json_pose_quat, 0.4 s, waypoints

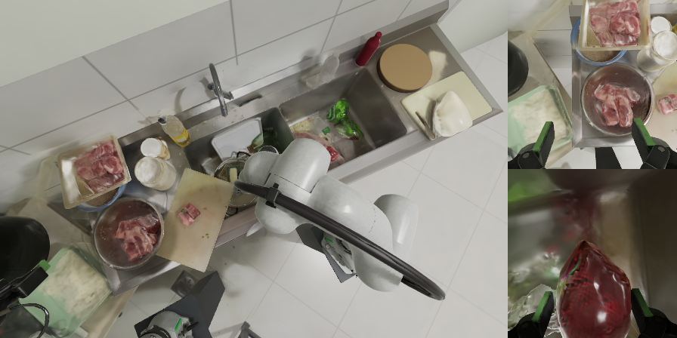R 370 -284 103, -10 -10 -99, -98 21 8, 90. L 351 435 694, 50 -2 -87, -2 -100 0, 91. Camera 209 -92 1282, 19 -10 -98, -46 -89 0
{"right": {"position": [0.370, -0.284, 0.103], "rotation": [0.069, 0.629, -0.774, 0.006], "gripper": 0.090}, "left": {"position": [0.351, 0.435, 0.694], "rotation": [0.005, 0.966, -0.011, 0.259], "gripper": 0.091}}

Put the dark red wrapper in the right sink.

{"right": {"position": [0.372, -0.284, 0.096], "rotation": [0.067, 0.627, -0.776, 0.006], "gripper": 0.048}}
